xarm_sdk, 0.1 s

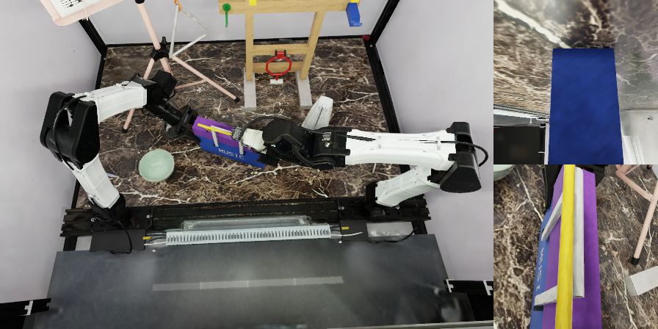R 160 -26 211, 53 59 -61, 85 -35 40, 15. L 259 142 83, -26 -70 -66, 93 -36 1, 41. Camera -189 -3 878, 38 -1 -92, -4 -100 -1
right.set_servo_cartesian([160.4, -26.0, 211.3, 146.5, -42.9, 91.9])
right.set_gripper_position(133)
left.set_servo_cartesian([258.6, 142.2, 82.9, 179.5, 48.5, 68.7])
left.set_gripper_position(366)

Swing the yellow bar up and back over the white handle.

right.set_servo_cartesian([170.2, -26.0, 229.9, 169.6, -50.2, 77.5])
right.set_gripper_position(128)
left.set_servo_cartesian([258.9, 144.4, 81.8, 180.5, 47.6, 69.6])
left.set_gripper_position(0)
